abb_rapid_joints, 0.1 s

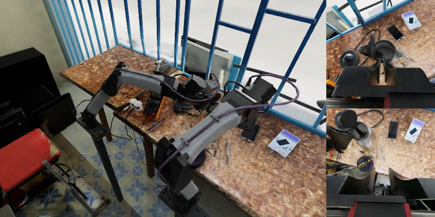R joints -13 70 85 -65 -19 -21, 280 -339 289, 66 19 -73, 26 -96 -1, 43. L joints -60 129 120 -24 -31 -14, 377 -162 204, 81 -36 -46, -43 -90 -7, 9. Camera -278 -458 853, 54 48 -70, 67 -75 0
T_ROB_R: MoveAbsJ [-13.1,70.0,84.8,-65.3,-19.2,-20.9], vmax, fine, tool0;
T_ROB_R: g_MoveTo 43.2;
T_ROB_L: MoveAbsJ [-59.6,129.0,120.1,-23.7,-31.3,-14.0], vmax, fine, tool0;
T_ROB_L: g_MoveTo 9.3;

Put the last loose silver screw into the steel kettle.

T_ROB_R: g_MoveTo 43.5;
T_ROB_L: MoveAbsJ [-58.6,136.3,126.1,-18.8,-28.6,-11.5], vmax, fine, tool0;
T_ROB_L: g_MoveTo 0.0;
